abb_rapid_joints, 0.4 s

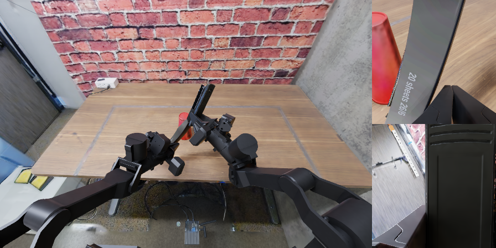R joints 24 102 43 79 -19 38, 403 -3 273, 67 67 32, 72 -49 -49, 31. L joints -18 83 34 28 22 12, 367 64 146, 70 -63 -33, -68 -73 -6, 0. Camera 17 12 637, 69 3 -73, 3 -100 -1
T_ROB_R: MoveAbsJ [24.5,101.6,42.9,78.7,-19.4,37.6], vmax, fine, tool0;
T_ROB_R: g_MoveTo 31.1;
T_ROB_L: MoveAbsJ [-17.8,83.4,33.7,28.4,22.4,12.4], vmax, fine, tool0;
T_ROB_L: g_MoveTo 0.0;

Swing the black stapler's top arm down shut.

T_ROB_R: g_MoveTo 0.0;
T_ROB_L: MoveAbsJ [-15.4,85.2,38.5,24.9,22.5,13.8], vmax, fine, tool0;
